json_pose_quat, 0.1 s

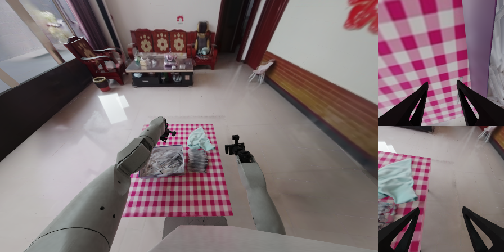R 587 -275 162, 77 -5 -63, 5 -99 13, 89. L 711 274 56, -12 -3 -99, -98 15 11, 60. Base. Camera 155 58 880, 66 0 -75, 1 -100 0
{"right": {"position": [0.587, -0.275, 0.162], "rotation": [0.048, 0.903, 0.048, 0.424], "gripper": 0.089}, "left": {"position": [0.711, 0.274, 0.056], "rotation": [0.053, 0.649, -0.758, -0.028], "gripper": 0.060}, "base": [0.000, 0.000, 0.000]}

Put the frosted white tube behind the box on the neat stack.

{"left": {"position": [0.715, 0.269, 0.064], "rotation": [0.047, 0.644, -0.764, -0.021], "gripper": 0.024}}
